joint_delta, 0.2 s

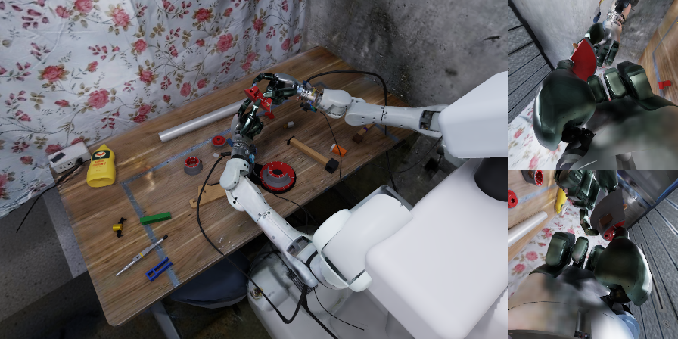R joints -34 -45 -44 -91 46 22 7, 590 -19 324, 2 93 36, -100 1 3, 48, tips 39 -128 245, 40 -188 246, 37 -138 147, 59 -137 142, 72 -143 123. L joints 53 -7 -5 -94 -24 27 -41, 573 5 306, 0 -77 64, 79 -40 -47, 33, tips -33 151 231, -33 198 230, -9 153 138, 12 156 132, 27 165 118. Camera -57 482 1002, 47 -35 -81, -59 -80 0

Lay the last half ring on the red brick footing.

R505508496495495492493502t500499500 L500500500500500500500467i500500500r500500500
